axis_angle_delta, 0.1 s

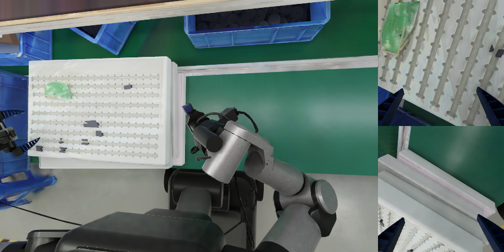R 299 -41 237, 21 43 -88, -84 -39 -39, 102. L 291 566 265, 35 -27 -90, -91 -30 -27, 102. Camera 300 -198 995, -1 22 -98, 0 -98 -22

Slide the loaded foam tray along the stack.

right position: 0.0 0.8 0.2; rotation: 0.02 0.62 -0.79 3.2
left position: -0.2 1.1 -0.2; rotation: 0.60 0.17 -0.78 2.5
